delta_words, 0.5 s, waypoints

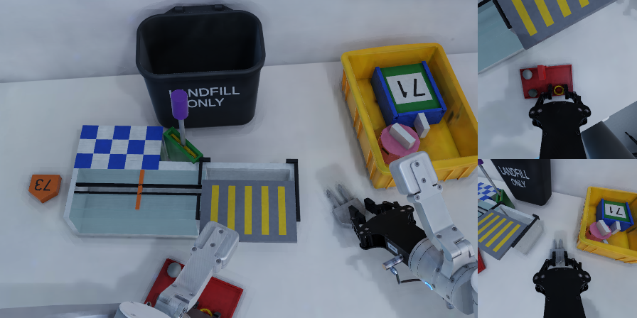R 187 700 326, -36 58 73, 89 -1 45, 20. L -50 722 180, 19 90 38, 89 0 -45, 28. Camera 744, 0 86 51, 100 0 0

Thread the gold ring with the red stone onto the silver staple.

R left 4 up 4 away 2 tipleft 1 open 1 L right 1 down 1 near 1 tipaway 0 open 1
